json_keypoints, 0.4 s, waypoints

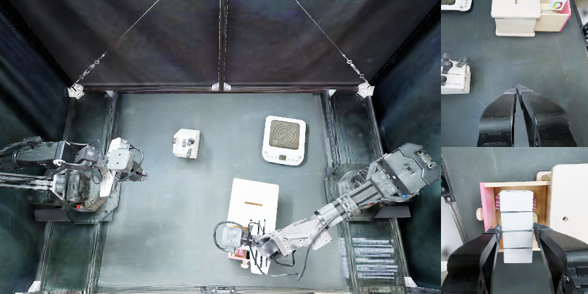R -177 -77 146, 5 25 -97, 99 -16 1, 36. L -3 220 268, -7 -70 -71, -100 9 0, 0. Camera -214 21 1057, 35 -1 -94, -1 -100 1
{"right": {"points": [-182.5, -107.2, 261.6, -204.6, -72.2, 145.5, -149.1, -81.4, 145.8]}, "left": {"points": [4.8, 304.4, 352.6, -13.3, 220.8, 267.7, 6.6, 219.0, 267.7]}}

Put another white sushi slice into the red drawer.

{"right": {"points": [-180.4, -107.7, 212.8, -184.7, -75.9, 96.7, -165.0, -79.2, 96.8]}, "left": {"points": [3.2, 304.2, 352.7, -13.8, 221.2, 267.2, 6.1, 219.5, 267.2]}}
